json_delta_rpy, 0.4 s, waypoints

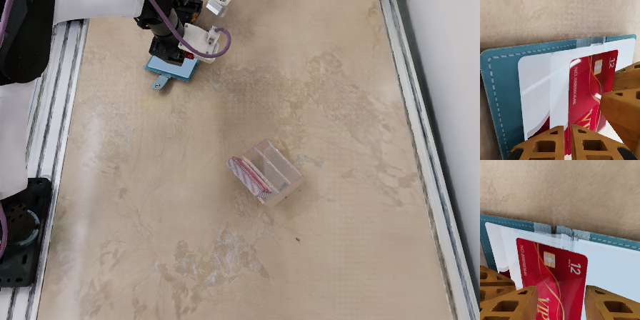R 272 100 27, 11 34 -93, -29 -89 -36, 30. L 271 158 22, -20 -66 -72, -21 -69 69, 0. Camera 382 -537 753, 2 44 -90, 100 -3 1

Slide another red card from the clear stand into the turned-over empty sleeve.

{"right": {"position": {"x": -3.9, "y": 8.9, "z": -1.4}, "rotation": {"roll": 1.3, "pitch": -0.7, "yaw": 0.5}}, "left": {"position": {"x": 0.1, "y": 3.6, "z": -0.8}, "rotation": {"roll": 1.5, "pitch": -0.1, "yaw": -0.5}}}
